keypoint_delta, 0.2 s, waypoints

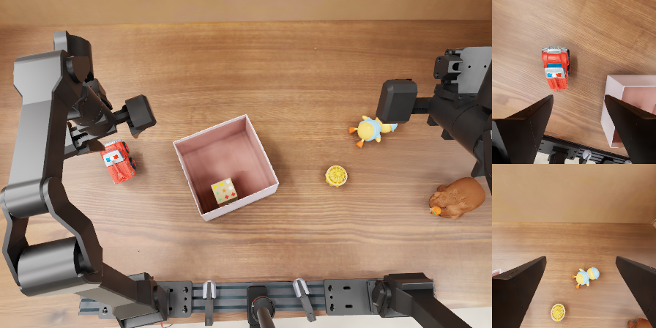R 292 462 287, -2 61 79, 100 0 2, 86. L -264 618 249, 1 100 0, 92 -1 39, 66. Camera 787, 0 95 31, 100 0 0

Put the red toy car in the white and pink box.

R500500500500500500500500500 L488508496519500508483500492
